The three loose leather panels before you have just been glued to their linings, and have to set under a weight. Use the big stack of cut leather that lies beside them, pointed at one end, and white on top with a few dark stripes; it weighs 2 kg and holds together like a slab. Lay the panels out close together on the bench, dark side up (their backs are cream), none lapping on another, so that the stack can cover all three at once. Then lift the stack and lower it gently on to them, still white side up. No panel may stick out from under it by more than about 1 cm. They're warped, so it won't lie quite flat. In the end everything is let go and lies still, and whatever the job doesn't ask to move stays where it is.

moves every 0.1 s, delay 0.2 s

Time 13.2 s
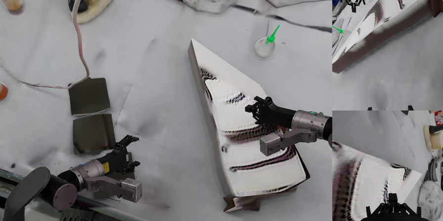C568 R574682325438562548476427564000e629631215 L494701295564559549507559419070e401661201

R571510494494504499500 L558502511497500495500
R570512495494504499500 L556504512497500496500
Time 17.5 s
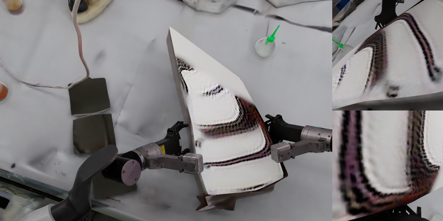C568 R587701317442570541481439577000e628633214 L530699306569555546516550415071e423672225

R444488495502496506500 L486482491502504495500
R446486495502495506500e492517500 L487483493503504495500
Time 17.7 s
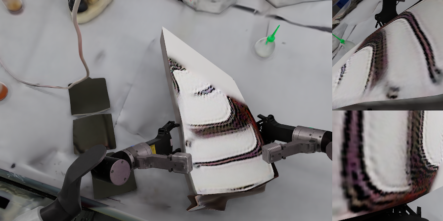C568 R583701317441570541481439577000e628634213 L525700306569556546517550415071e420671223

R445486494502495506500e491518501 L487483493503504495500
R442486494502495507500 L484483492502504495500
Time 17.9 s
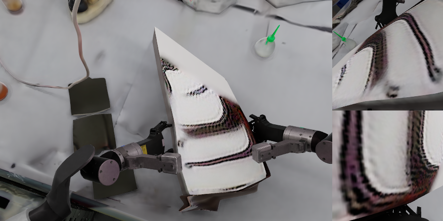C568 R575701317442570541481439577000e626637213 L518699306569555546516550415071e415669221

R443486493502495507500 L485483493502503496500
R443486493502495506500 L485484493503503496500
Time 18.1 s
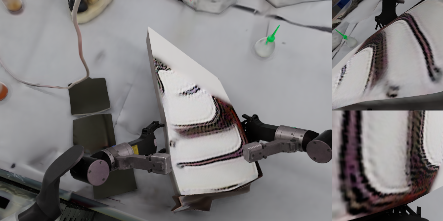C568 R569701317442570541481440577000e625639214 L512699305570555546516550415071e411667218

R441486492502495506500 L483483493503504495500
R442485492502495507500 L485484494503504495500
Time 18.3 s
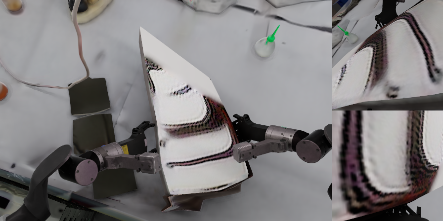C568 R563701317442570541481440577000e624642214 L505699305569556546517550415071e406665216

R442485491502494506500 L485484494502503495500
R440485491502494506500 L483484493502503495500
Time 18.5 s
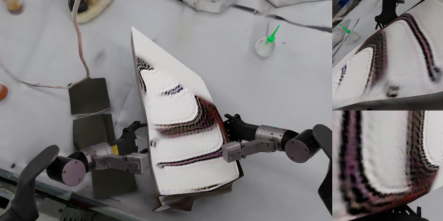C568 R558701317442570541481440577000e622644215 L500699305569555546517550415071e403663214

R442484491502495507500 L485484494503503496500
R441484490502495507500 L484484495503503496500
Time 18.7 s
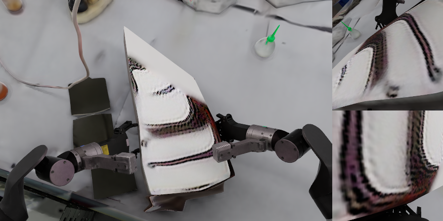C568 R552701317442571541481440577000e620647217 L494699305569555546517550415071e400660211

R439485490502494506500 L482484494503504495500
R442484489501494506500 L485485495503503495500
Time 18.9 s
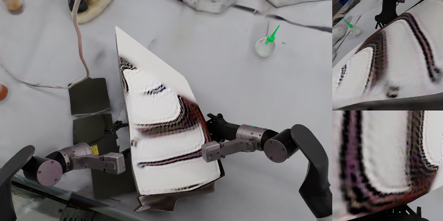C568 R545701317442570541481439577000e618650218 L487699305569556547517550415071e396657209

R442483489501494507500 L484487496502503496500
R439483489502494507500 L482486496502503496500
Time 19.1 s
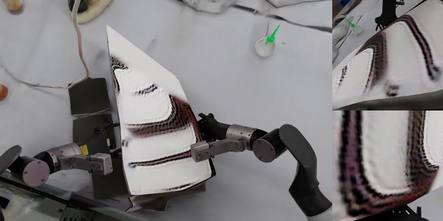C568 R537702317442570541481439577000e615654221 L479699305569555547517551415071e392653207

R444483489502494506500 L486487496502503496500
R444483488501494506500 L486487496502503495500
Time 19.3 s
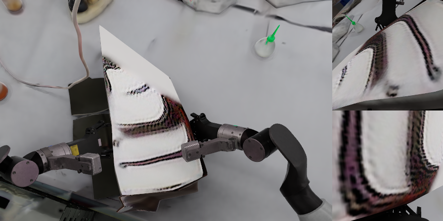C568 R532702317442570541481440577000e613656222 L475699305569555546517550415071e390650205

R441483488501494506500 L483486496503503495500
R447482488502494507500 L489487497503502496500
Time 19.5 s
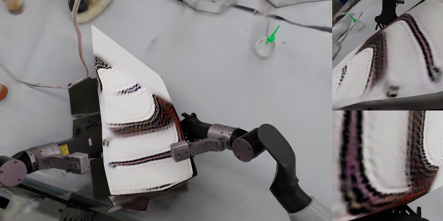C568 R524702317442571540480439577000e609659225 L467699305569555546517550415071e387646204

R447483488502494507500e476515508 L489488497502502496500
R443484488501495506500 L486486497503503495500
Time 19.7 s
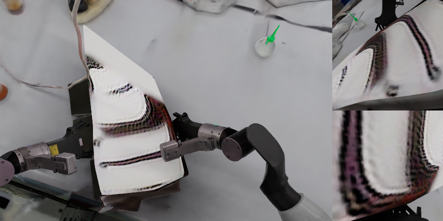C568 R518701317442570540480439577000e605661227 L461699305569555547517550415071e386643202

R439483487501495506500 L481486498503503496500
R442483487501494506500 L483487498503503496500
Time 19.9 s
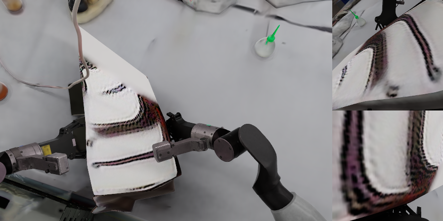C568 R513701317442570541480439577000e602663229 L455699304569555547517550415071e384640202

R447483487501494506500 L488487498503503496500e498495496
R450483487501494506500 L492487498503502496500e499497496
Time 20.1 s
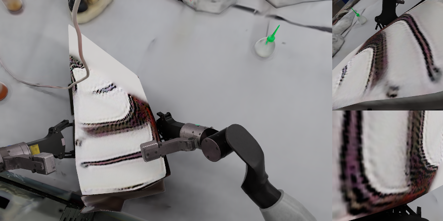C568 R507701317442570541480439577000e598665230 L450699304569555547517550415071e383638201

R456487488501494506500 L498490499503502495500
R459490488501495506500 L501493499503503495500
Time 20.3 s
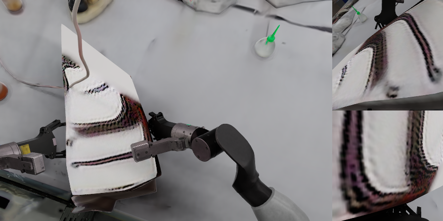C568 R501701317441570540480439577000e594667233 L444699304569556547517551415071e382636200

R466497488501495506500 L509499500503503495500
R472502489501495506500 L515504501503503495500
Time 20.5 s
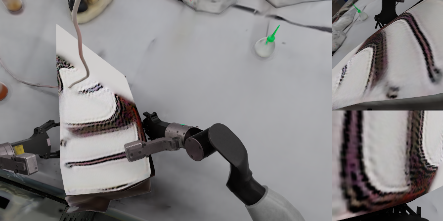C568 R497701317441570540480439577000e592668234 L440700304568556547517551416071e382635200

R476501488501495506500 L519502500503503494500
R475496488501495506500 L519497501503503495500
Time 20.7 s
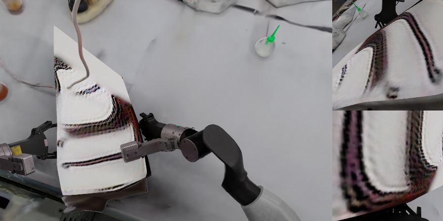C568 R495705317441570540480439577000e590669234 L437703304568556547517551416071e383637200

R475492489501495506500 L518494502504504495500
R474491488501494506500 L518493501504504495500
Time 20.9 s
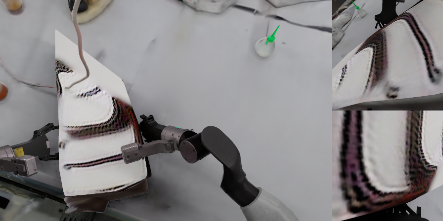C568 R495708317441570540480439577000e590669233 L437706304568556547518550415071e384639200

R478493489501495504500 L515495499502503496500
R482495489500496503500 L513497497501502497500
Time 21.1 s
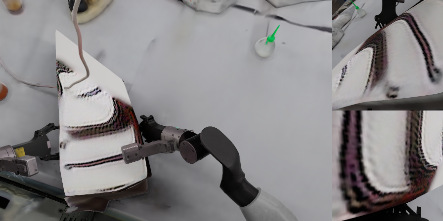C568 R495709317441570541481439577000e589669233 L437707304569555547517551416071e384640200

R487497492500497503500 L509500496500501498500
R492500494499498502500 L505503495499501499500
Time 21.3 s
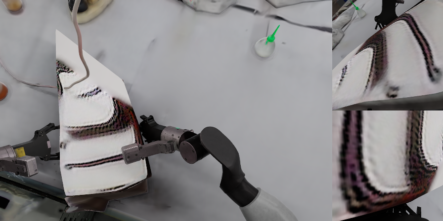C568 R495709317441570541480438576000e589669233 L437707305569555547517551416071e384641200

R497501496499499501500 L501503495498501500500
R501501498499499500500 L498504496
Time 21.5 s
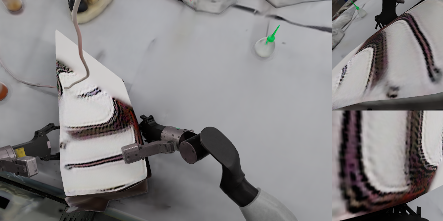C568 R495709318441569541480438576000e589669233 L437708305569555548518551416071e384641200

R502501499 L497504496
R507494501 L493496496
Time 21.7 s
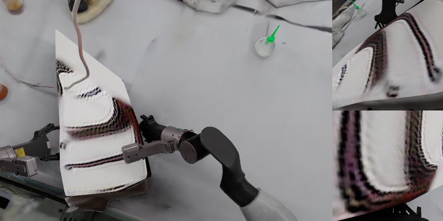C568 R495709318441569541481438576000e589669233 L437708304569555547518551416071e384640200

R511488502 L489488496
R507489503 L491491498
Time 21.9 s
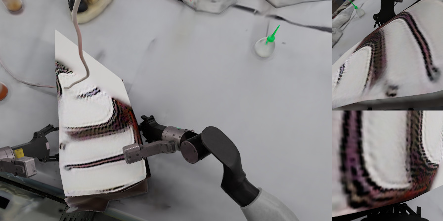C568 R495709317440569540480439576000e590669233 L436709304569556546517550415071e384640200

R501496501 L497497499
hold
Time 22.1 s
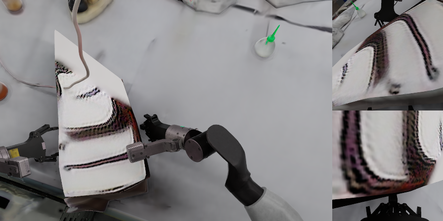C568 R498707318440570540480439577000e592668233 L434706303569555546517550415071e383638200

hold
hold
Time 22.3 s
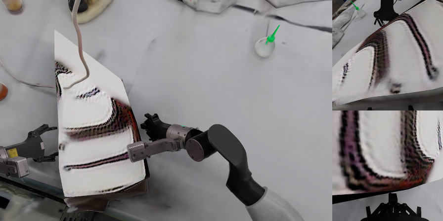C568 R498707318440569540480439577000e592668233 L434706303569555546517550415071e383637200

hold
R512492502500502500540 L487493497
R525485503500504500540 L475485495
R536476503501510499540 L465477494
